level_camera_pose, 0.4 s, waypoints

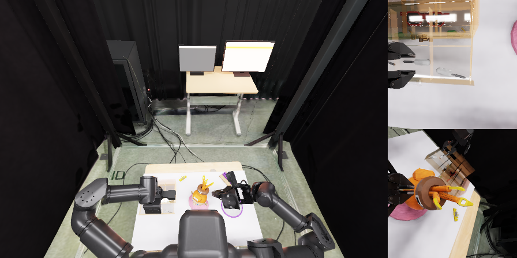R 145 1005 405, -76 61 25, 57 43 70, 0. L -211 1102 357, 0 100 -7, 4 -7 -100, 21. Camera 1211, 2 73 68, 100 -2 0
R536751351424561525557543570000 L447776339500600493504493400021

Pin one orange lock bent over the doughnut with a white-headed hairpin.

L451775340500600491504491401021
